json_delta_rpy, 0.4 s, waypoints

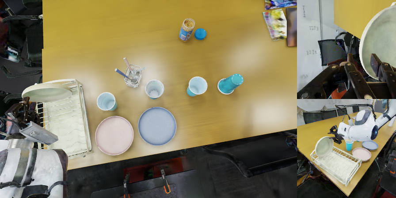R 654 347 286, 93 0 -35, -35 0 -93, 34. Camera 433 -97 864, 22 -3 -98, -22 -98 -2

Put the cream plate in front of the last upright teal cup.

{"arm": {"position": {"x": 75.1, "y": 12.8, "z": -38.2}, "rotation": {"roll": -0.2, "pitch": -6.6, "yaw": 1.7}}}
